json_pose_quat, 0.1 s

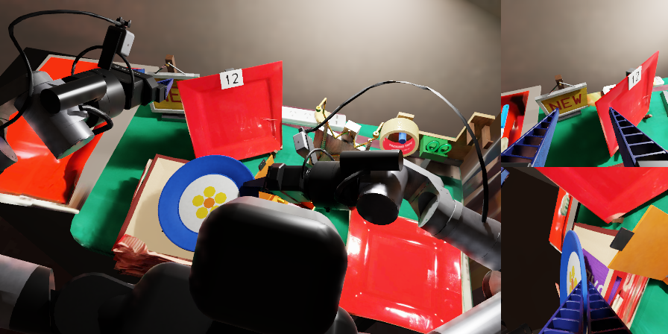R 330 65 162, 17 88 -45, 28 -48 -83, 6. L 468 300 290, 89 -16 -43, -18 -98 0, 69. Camera -76 -40 843, 55 13 -83, 24 -97 0
{"right": {"position": [0.330, 0.065, 0.162], "rotation": [0.505, -0.847, -0.079, -0.145], "gripper": 0.006}, "left": {"position": [0.468, 0.300, 0.290], "rotation": [0.047, 0.841, -0.074, 0.534], "gripper": 0.069}}

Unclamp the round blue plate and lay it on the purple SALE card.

{"right": {"position": [0.323, 0.079, 0.136], "rotation": [0.547, -0.827, -0.032, -0.126], "gripper": 0.000}, "left": {"rotation": [0.047, 0.841, -0.075, 0.533], "gripper": 0.070}}
